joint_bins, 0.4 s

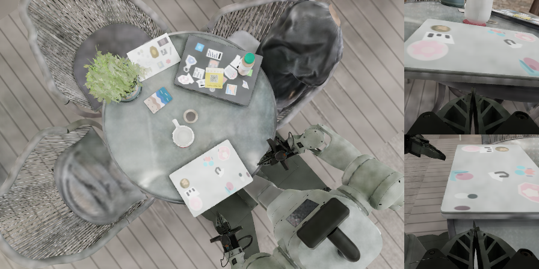R joints -134 -67 94 -120 -12 -4 66, 166 -55 59, 16 83 -53, 98 -19 0, 0. L joints 161 -83 -104 -105 -19 -27 -31, 127 227 25, 87 -29 -40, -25 -96 15, 0. Camera 378 86 1230, 4 -4 -100, -68 -74 0

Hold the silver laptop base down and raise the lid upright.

128 128 128 128 128 128 128 1 133 113 129 103 186 147 141 0
